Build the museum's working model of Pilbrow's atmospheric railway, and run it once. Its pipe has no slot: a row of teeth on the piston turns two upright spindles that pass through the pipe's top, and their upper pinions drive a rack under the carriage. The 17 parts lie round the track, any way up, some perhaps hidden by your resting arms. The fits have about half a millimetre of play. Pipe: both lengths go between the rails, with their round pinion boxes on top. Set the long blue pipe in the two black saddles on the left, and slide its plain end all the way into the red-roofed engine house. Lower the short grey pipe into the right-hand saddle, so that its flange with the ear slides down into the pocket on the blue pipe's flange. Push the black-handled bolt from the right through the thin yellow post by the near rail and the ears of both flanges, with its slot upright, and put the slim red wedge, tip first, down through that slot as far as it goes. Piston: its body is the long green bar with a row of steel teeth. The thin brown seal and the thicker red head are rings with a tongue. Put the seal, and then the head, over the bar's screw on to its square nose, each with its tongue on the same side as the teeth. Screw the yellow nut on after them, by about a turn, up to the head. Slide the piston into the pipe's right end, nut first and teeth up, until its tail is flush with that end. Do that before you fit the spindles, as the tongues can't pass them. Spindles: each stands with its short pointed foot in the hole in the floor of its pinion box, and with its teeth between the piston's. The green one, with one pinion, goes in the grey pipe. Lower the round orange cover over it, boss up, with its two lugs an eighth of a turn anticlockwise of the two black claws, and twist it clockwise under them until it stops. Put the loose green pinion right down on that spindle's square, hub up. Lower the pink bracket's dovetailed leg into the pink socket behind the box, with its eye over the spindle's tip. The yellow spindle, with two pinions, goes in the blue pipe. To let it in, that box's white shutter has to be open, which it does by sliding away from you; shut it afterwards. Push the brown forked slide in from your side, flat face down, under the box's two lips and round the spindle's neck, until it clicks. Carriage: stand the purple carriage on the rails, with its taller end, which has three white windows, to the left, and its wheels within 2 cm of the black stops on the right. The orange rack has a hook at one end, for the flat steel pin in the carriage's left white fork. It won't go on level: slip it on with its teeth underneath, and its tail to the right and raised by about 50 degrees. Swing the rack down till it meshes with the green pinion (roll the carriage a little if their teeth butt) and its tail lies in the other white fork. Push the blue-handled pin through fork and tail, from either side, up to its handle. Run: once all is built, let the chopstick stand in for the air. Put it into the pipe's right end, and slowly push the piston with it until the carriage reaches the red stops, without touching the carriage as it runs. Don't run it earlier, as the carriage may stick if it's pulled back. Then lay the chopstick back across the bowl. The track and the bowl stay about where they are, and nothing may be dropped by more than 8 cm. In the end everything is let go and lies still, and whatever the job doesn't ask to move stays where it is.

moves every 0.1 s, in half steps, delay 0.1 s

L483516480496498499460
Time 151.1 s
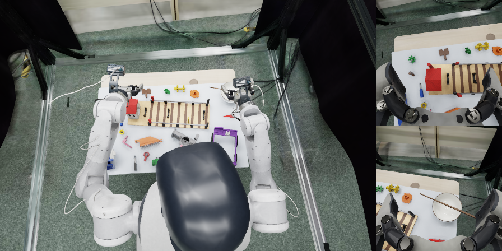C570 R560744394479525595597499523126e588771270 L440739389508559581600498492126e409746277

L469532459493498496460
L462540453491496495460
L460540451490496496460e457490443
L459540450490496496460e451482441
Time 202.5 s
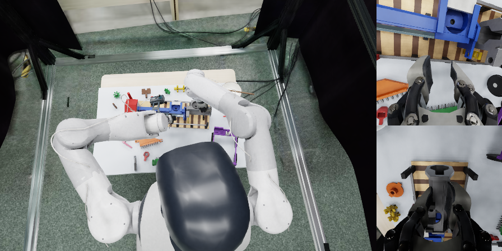C570 R529782375527596499496500400019e556685321 L484787364520587545595472511029e411687308

R487506499
R487508499
R493510499
R499512499
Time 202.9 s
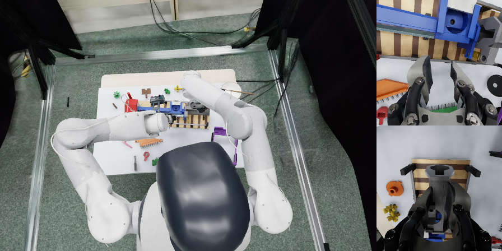C570 R527783375529596500496501400019e553686321 L484787364520587545595472511029e411687308

R501514499
R500514500
R500514500
R501516499
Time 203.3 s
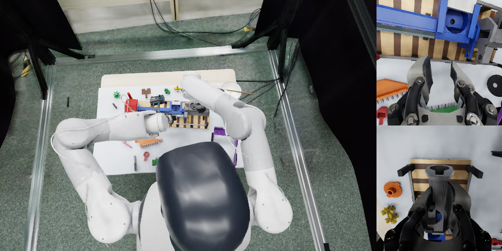C570 R527786375529596499496500400019e553688321 L484787364520587545595472511029e411687308

R500516500
R500514500
R500514500
R500514500
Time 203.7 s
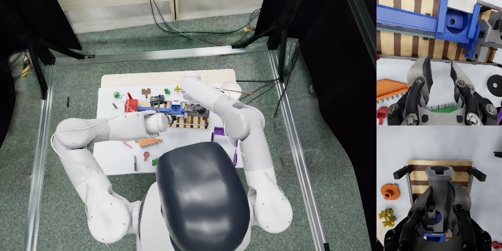C570 R527788375529596499496500400019e552689321 L484787364520587545595472511029e411687308

R500514500
R500514500
R500516500
R500516500
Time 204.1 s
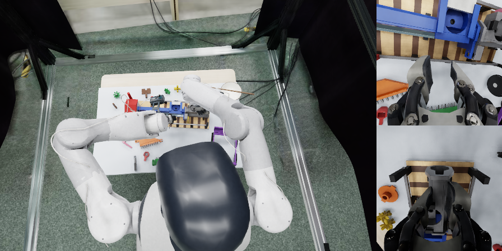C570 R527791375529596499496500400019e552691321 L484787364520587545595472511029e411687308

R500510500
hold
hold
hold
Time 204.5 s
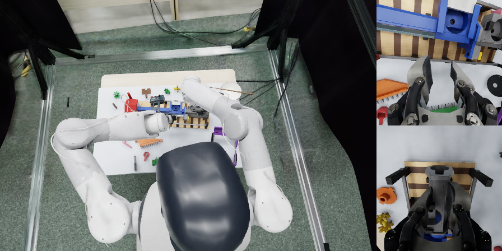C570 R527793375529596499496500400019e552693322 L484787364520587545595472511029e411687308

R500500500500500500514
R500500500500500500510
R500500500500500500508
hold
hold
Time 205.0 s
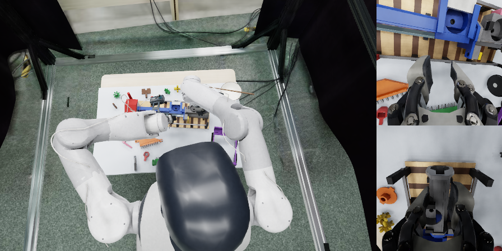C570 R527793375529596499496500400028e552692322 L484787364520587545595472511029e411687308

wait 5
R496478499501502501500 L492502491493486493500
R493456499 L485504478487472488500
R499460501509518502500 L480506471486466485500
R507478501513532503500 L481506470486468485500
R512486495513534503500 L481504470485468487500
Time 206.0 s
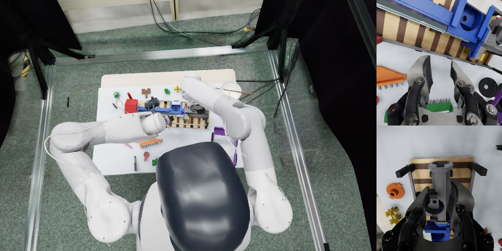C570 R526787375527596501487505401028e553687321 L480787360519589541588466532029e407690305

R511486497514534505500 L481504473487466488500
R511488497513534506500 L483504471487466488500e481506486
R512488495512534508500e533480499 L483506471487466488500e484502485
R511488497512536508500e535482499 L480504474488468489500
